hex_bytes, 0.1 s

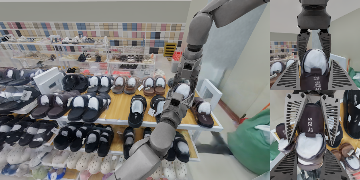R 277 336 529, 12 97 21, -87 0 49, 89. L 255 336 490, 52 -3 86, 86 1 -52, 105. Base. Camera 515, 0 55 84, 100 0 0

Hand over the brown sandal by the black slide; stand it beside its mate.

7FB7FD8018008008009758237F87B98067FC7FB1E4800800800
